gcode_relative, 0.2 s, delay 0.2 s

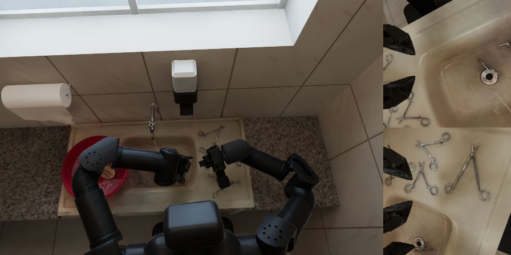R 383 -107 130, 20 6 -98, -26 97 0, 42. L 326 12 122, -5 -12 -99, 92 -40 0, 43. Camera 70 -10 1346, 38 -2 -92, -8 -100 -1

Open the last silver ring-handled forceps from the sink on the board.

T1 G91 G1 X0.0 Y0.3 Z-0.5 A0.0 B0.0 C0.0 S43.4
T2 G91 G1 X0.0 Y0.0 Z0.0 A0.0 B0.0 C0.0 S43.4
